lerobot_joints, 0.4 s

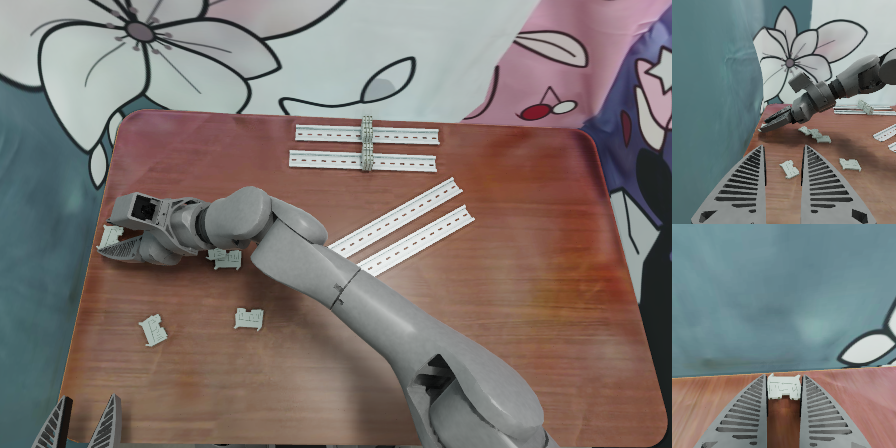R joints -24 -3 -59 -60 21 -24 36, 569 286 37, 18 82 -54, 98 -22 0, 44. L joints 160 11 -13 -159 -14 0 1, 300 246 156, 93 -8 -36, -8 -100 0, 50. Camera 325 -40 724, 31 -9 -95, -12 -99 5
{"right_j1.pos": -23.6, "right_j2.pos": -3.2, "right_j3.pos": -59.0, "right_j4.pos": -59.5, "right_j5.pos": 21.4, "right_j6.pos": -24.0, "right_j7.pos": 36.0, "right_grip.pos": 37, "left_j1.pos": 160.5, "left_j2.pos": 10.9, "left_j3.pos": -13.1, "left_j4.pos": -158.9, "left_j5.pos": -14.2, "left_j6.pos": -0.2, "left_j7.pos": 1.2, "left_grip.pos": 42}

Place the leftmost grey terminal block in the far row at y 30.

{"right_j1.pos": -21.9, "right_j2.pos": 3.6, "right_j3.pos": -59.8, "right_j4.pos": -48.7, "right_j5.pos": 20.2, "right_j6.pos": -19.9, "right_j7.pos": 35.0, "right_grip.pos": 35, "left_j1.pos": 160.5, "left_j2.pos": 10.9, "left_j3.pos": -13.1, "left_j4.pos": -158.9, "left_j5.pos": -14.2, "left_j6.pos": -0.2, "left_j7.pos": 1.2, "left_grip.pos": 43}
